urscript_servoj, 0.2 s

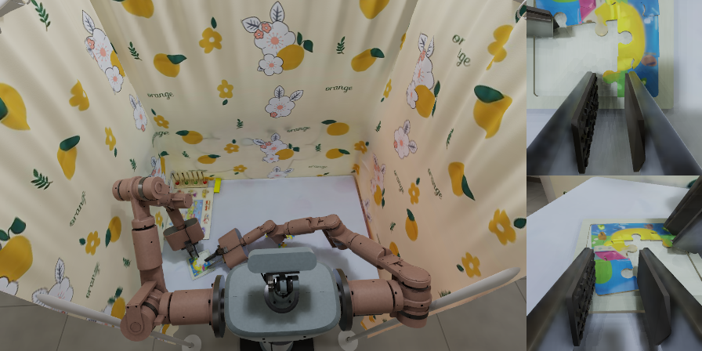R joints -42 113 150 40 -7 29 -118, 248 293 19, -32 86 -40, 94 35 0, 28. L joints -41 87 -107 110 2 43 144, 289 361 20, -37 -15 -92, -39 92 0, 17. Camera -164 35 1288, 57 -1 -82, -5 -100 -3
servoj([-0.7265, 1.9715, 2.6174, 0.7033, -0.1223, 0.5073, -2.0676]) # right
rq_move(168) # right
servoj([-0.7173, 1.5177, -1.8624, 1.9145, 0.0356, 0.7519, 2.5129]) # left
rq_move(203) # left

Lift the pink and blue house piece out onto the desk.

servoj([-0.7089, 1.9651, 2.6191, 0.7307, -0.1214, 0.4920, -2.0552]) # right
rq_move(194) # right
rq_move(206) # left
